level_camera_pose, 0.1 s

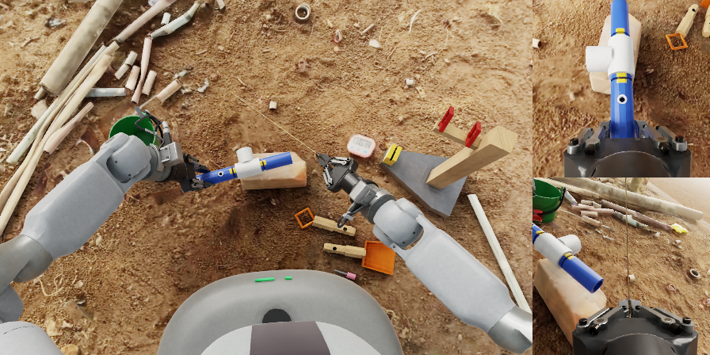R 129 1084 349, -47 56 68, 59 -37 72, 2. L -145 1142 301, 47 88 9, 25 -3 -97, 32. Camera 1255, 0 97 26, 100 0 0
R532771337453556568559463572002 L464785325547588509525497403032

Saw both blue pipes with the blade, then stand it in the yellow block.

R528769335458561567569473568000 L470788327547588509525497403000
